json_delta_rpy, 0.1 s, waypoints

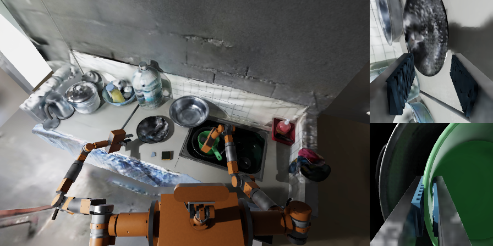R 563 -82 171, 8 28 -96, 89 -45 -6, 6. L 592 433 264, 54 -60 -59, -39 44 -81, 34. Camera -116 37 1493, 56 1 -83, -1 -100 -2

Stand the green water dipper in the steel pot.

{"right": {"position": {"x": 0.8, "y": -0.8, "z": -16.1}, "rotation": {"roll": 0.5, "pitch": -1.2, "yaw": -0.1}, "grip": 0.00}, "left": {"position": {"x": 0.9, "y": -0.5, "z": -0.6}, "rotation": {"roll": -0.2, "pitch": 0.5, "yaw": 0.4}}}
